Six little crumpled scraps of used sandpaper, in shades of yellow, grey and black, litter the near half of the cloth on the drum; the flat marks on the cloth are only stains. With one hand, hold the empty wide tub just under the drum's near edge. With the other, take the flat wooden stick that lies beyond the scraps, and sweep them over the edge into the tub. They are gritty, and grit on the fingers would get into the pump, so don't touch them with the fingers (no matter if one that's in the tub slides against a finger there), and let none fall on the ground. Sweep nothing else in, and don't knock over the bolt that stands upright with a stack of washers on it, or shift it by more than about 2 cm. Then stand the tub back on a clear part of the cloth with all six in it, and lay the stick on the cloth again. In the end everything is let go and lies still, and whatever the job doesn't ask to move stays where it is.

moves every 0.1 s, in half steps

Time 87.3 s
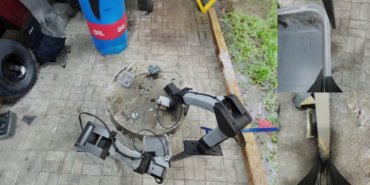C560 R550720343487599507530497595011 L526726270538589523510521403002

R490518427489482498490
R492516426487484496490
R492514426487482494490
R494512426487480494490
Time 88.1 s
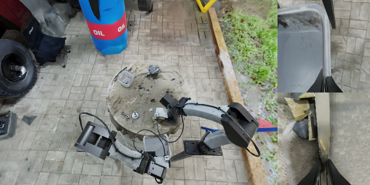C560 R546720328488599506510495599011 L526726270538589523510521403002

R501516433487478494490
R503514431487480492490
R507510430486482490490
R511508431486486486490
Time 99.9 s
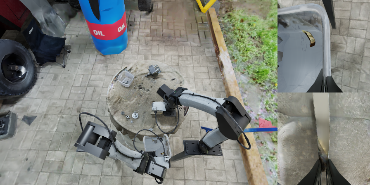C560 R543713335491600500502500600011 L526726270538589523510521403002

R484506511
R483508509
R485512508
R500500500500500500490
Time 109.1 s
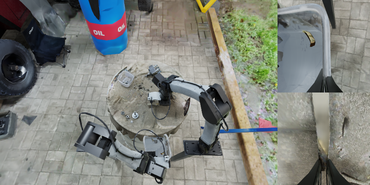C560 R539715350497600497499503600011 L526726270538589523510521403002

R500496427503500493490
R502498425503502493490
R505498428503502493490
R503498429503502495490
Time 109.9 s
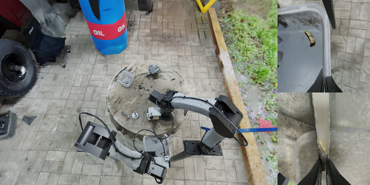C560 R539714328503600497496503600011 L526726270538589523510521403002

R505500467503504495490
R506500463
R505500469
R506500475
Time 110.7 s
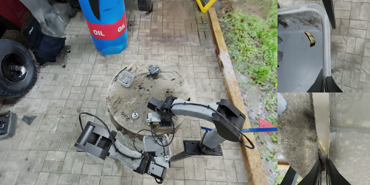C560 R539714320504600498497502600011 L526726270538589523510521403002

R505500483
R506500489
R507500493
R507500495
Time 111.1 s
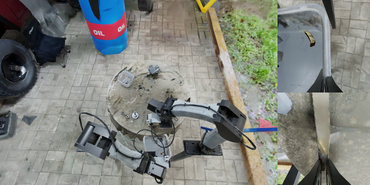C560 R539714319504600498497502600011 L526726270538589523510521403002

R505500495
R507500495
R506500497
R504500499
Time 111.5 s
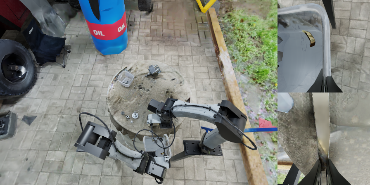C560 R539714319504600499497501600011 L526726270538589523510521403002

hold
hold
hold
R503506495501494492490
R505514491500490486490
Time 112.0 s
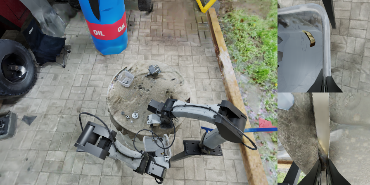C560 R540714318506600499496501600011 L526726270538589523510521403002

R504512485502492486490
R503510483500494486490
R501504480500498488490
R497502480500500490490
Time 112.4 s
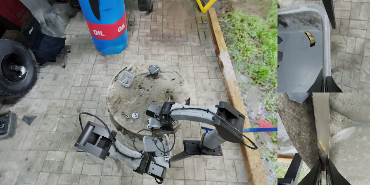C560 R541714315513599501493500600011 L526726270538589523510521403002

R494498477501502492490
R496498472499500492490
R494496473
R492494473
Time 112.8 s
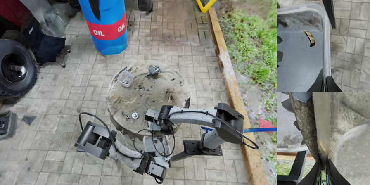C560 R542714310517599502493499600011 L526726270538589523510521403002

R491494471498500498490
R493494467
R493496467
R492498465
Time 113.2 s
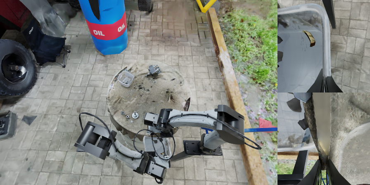C560 R542713308519598505494496600011 L526726270538589523510521403002

R494482461490498502490
R493466459488496502490
R488466502489500508490
R473468547494506515490
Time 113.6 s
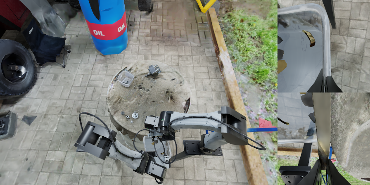C560 R544710305521598503493499600011 L526726270538589523510521403002

R474474563496504515490
R479486572496502511490
R480498578495498509490
R481506584495498509490
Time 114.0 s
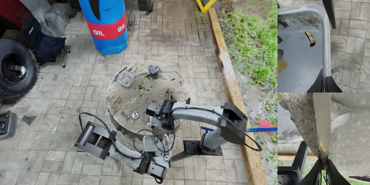C560 R543708316517599501499500600011 L526726270538589523510521403002

R483510568497496507490
R481510560497496507490
R479508556497496507490
R479508556499498506490
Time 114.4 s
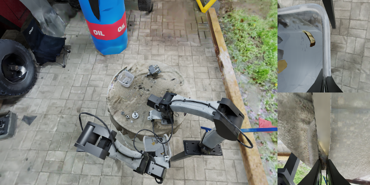C560 R543709324516599499500501600011 L526726270538589523510521403002

R480508550499496506490
R481506544499496506490
R482506539499498506490
R481506535499498506490
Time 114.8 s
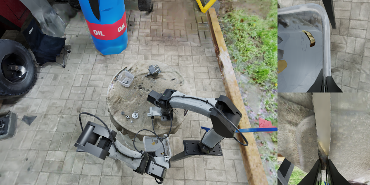C560 R543710328515599499500501600011 L526726270538589523510521403002

R481506533499498506490
R481506535499500506490
R481506535499500506490
R483504531499500506490
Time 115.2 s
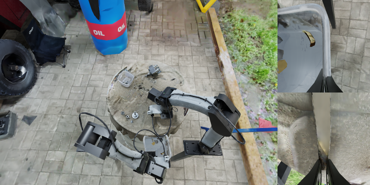C560 R543710331514599499500501600011 L526726270538589523510521403002

R481504523
R483504519
R483504519
R483504519
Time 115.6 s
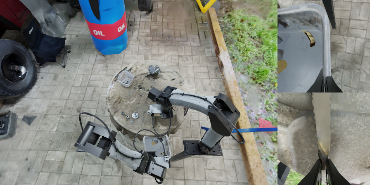C560 R542710332514599499500501600011 L526726270538589523510521403002

R483504519
R488504512
R493502505
R494500501
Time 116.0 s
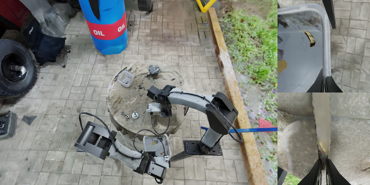C560 R541711334513599499499501600011 L526726270538589523510521403002

R496500501
hold
hold
hold
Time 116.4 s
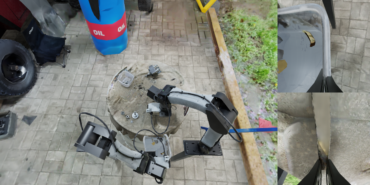C560 R541711334512599499499501600011 L526726270538589523510521403002

hold
R498502512 L501502484
R498502523 L505504467
R496504539500500502490 L508488452
R496504549 L510474440
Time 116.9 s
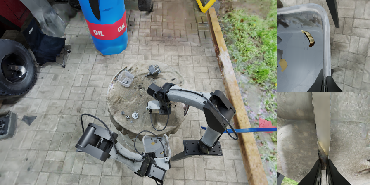C560 R540711338511599499501501600011 L525726270536589529512526404002

R495504556501498504490 L513444443491504497499
R495504556 L518424450487504496499
R496504547498498502490 L515424453483506497499
R496504547 L519412456478508491499
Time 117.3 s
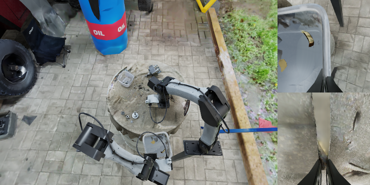C560 R539712348509600499502501600011 L526716270534588534513531406002

R496504549498498502490 L519406465479508493499
R497504545 L515418467479510495499
R499504545498498502490 L521440495479512495499
R497506545 L517462519479514497499
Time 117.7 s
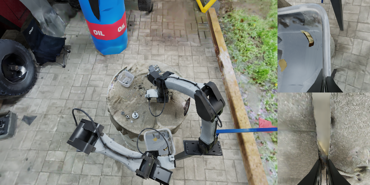C560 R538713358506600500502500600011 L528705273537587534516530406002

R499506543496498503490 L511476531480516501499
R500506540 L507488531480522501499
R500504540 L505500530480524503499
R499504541496498501490 L503510528481526505499
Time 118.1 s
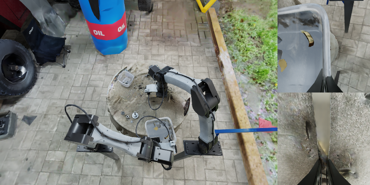C560 R537713367505600500502500600011 L530702288537586535518530406002

R499506541 L507510529481528505499
R499508543496498503490 L509508529478530504499
R499508541 L510506527478530502499
R500508536 L514504524480530499499
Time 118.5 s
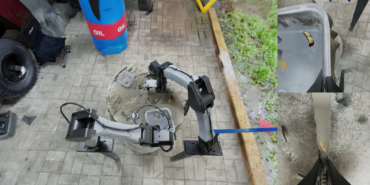C560 R536714376503600500503500600011 L530703302534587534516530406002

R500506535496500501490 L516502524479532497499
R499508531 L518502523479532497499
R500512522 L521504527479532495499
R502516512 L526506524479532495499
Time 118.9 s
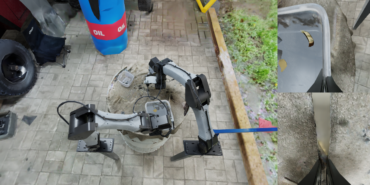C560 R535715382502600501503499600011 L529703316533588533514530406002

R501518504 L531508519479532493499
R502514500 L535506492479530493499
R503514495 L543510481480530489499
R503514495 L549512476481528485499
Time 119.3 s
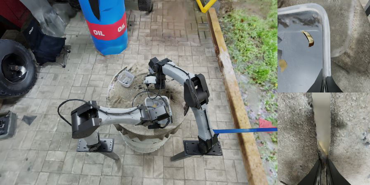C560 R535717383502600500503500600011 L528705323533589531510529405002

R503516493 L543518481482524487499
R505518491 L535520476480522491499
R505516491 L531522469480522491499
R504514489 L532522462480522489499
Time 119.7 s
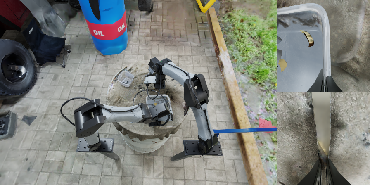C560 R535717383502600500503500600011 L530708327534589531509530405002

R506514489 L532522460480522489499
R506514489 L526528457478520491499
R506514489 L519534456479520493499
R506514489 L519534456479520493499
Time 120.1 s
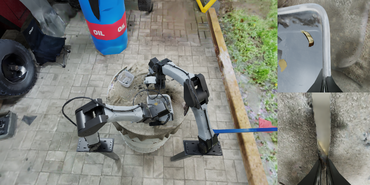C560 R535718383502600500503500600011 L531710328535588531509530405002

R505512491 L519528456479520493499
R503508493 L521520454479520493499
R501504496 L523516454479520493499
L523514452479520493499
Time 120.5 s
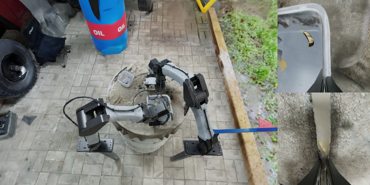C560 R536719382503600498503502600011 L530711328535589531509530405002

L523514454481520493499
L523512454480520491499
L521510456481518493499
L516510459483516495499
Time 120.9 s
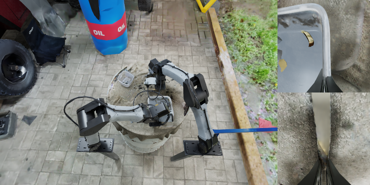C560 R536719382503600498503502600011 L532712326537589527506527404002

L513508466485512496499
L510504474487508496499
L507502481491506497499
L506500485493504497499
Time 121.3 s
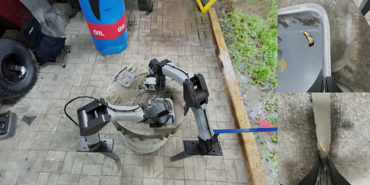C560 R536719382503600498503502600011 L533713324539590521503522402002

L503500491
hold
hold
hold
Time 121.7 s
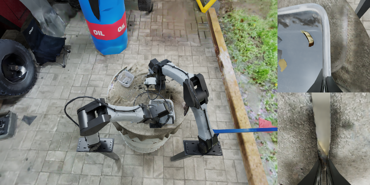C560 R536719382503600498503502600011 L533713323540590519502520402002

hold
R500502500 L498504500
R500506500 L498508500
R500504500500500502530 L498508500500498502540
R500502502500500502530 L496506501500498502540
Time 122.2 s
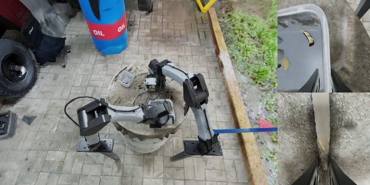C560 R536720381503600497503503600029 L533713323541589519502521402028

R498500502500500502520 L496506501500498502532
R499498504 L496504503500498502509
R503482504 L492488499
R505466503 L485474496
